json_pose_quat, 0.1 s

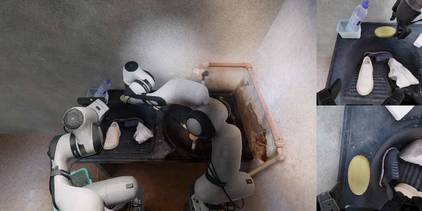R 609 189 102, 21 12 -97, -97 -13 -22, 89. L 349 316 265, 50 3 -87, 0 -100 -3, 89. Camera -132 36 1102, 55 -2 -84, -5 -100 -1
{"right": {"position": [0.609, 0.189, 0.102], "rotation": [0.115, -0.751, 0.649, -0.038], "gripper": 0.089}, "left": {"position": [0.349, 0.316, 0.265], "rotation": [0.015, -0.966, 0.003, -0.257], "gripper": 0.089}}

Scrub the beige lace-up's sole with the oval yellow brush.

{"right": {"position": [0.626, 0.198, 0.099], "rotation": [0.111, -0.733, 0.670, -0.039]}}
